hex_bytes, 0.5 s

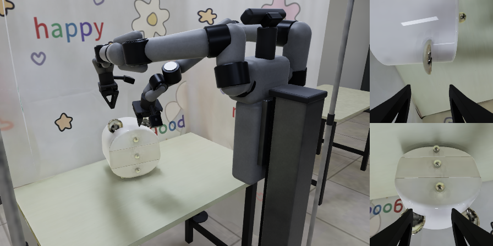R -156 408 1119, -20 90 38, -90 -1 -44, 44. L -302 359 1203, 9 100 3, 37 0 -93, 43. Camera 694, 0 34 94, 100 0 0

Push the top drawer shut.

7EF8017FC8008008008337FC80C80C800800800819
